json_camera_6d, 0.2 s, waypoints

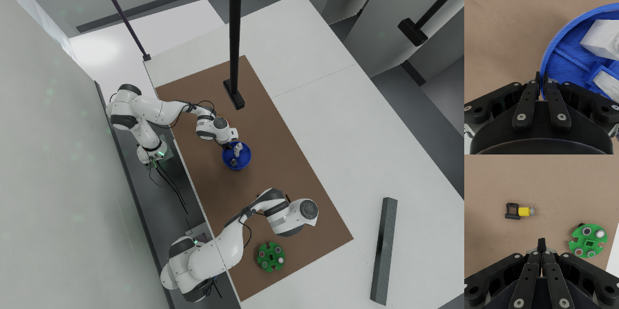R 270 296 1077, 0 30 95, 43 86 -27, 0. L -49 -43 1405, 3 35 94, 84 50 -21, 7. Camera 1453, 0 -31 -95
{"right": {"position": [0.270, 0.296, 1.077], "rotation": [0.905, -0.407, 0.126, 0.426, 0.864, -0.269], "gripper": 0.000}, "left": {"position": [-0.049, -0.043, 1.405], "rotation": [0.541, -0.795, 0.274, 0.840, 0.499, -0.213], "gripper": 0.007}}

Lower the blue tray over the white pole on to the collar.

{"right": {"position": [0.270, 0.296, 1.077], "rotation": [0.905, -0.407, 0.127, 0.426, 0.863, -0.269], "gripper": 0.000}, "left": {"position": [-0.048, -0.037, 1.419], "rotation": [0.539, -0.799, 0.265, 0.842, 0.508, -0.181], "gripper": 0.000}}
